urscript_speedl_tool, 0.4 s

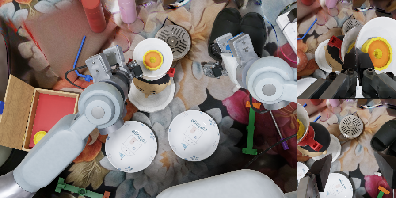R 177 1044 341, -24 87 44, 88 1 48, 63. L -39 1048 331, 20 80 57, 89 -39 22, 2. Camera 1436, 0 98 21, 100 0 0

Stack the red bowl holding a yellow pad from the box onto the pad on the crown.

speedl(in_tool([0.000, 0.000, 0.000, 0.00, 0.00, 0.00]), a=5) # right
rq_move(96) # right
speedl(in_tool([-0.005, -0.006, 0.012, 0.02, -0.03, 0.00]), a=5) # left
rq_move(255) # left
